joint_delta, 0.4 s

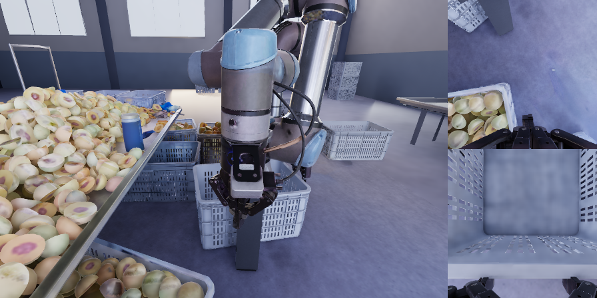R joints -157 -51 140 -178 -90 -81, -267 -9 244, 0 -1 -100, 25 -97 1, 88. L joints 150 -105 135 -120 -90 -2, 50 656 520, 1 1 -100, -89 46 -1, 0. Camera 62 991 804, 5 -92 -38, -100 -6 1

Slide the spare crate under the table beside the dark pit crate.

R471497511490499471500
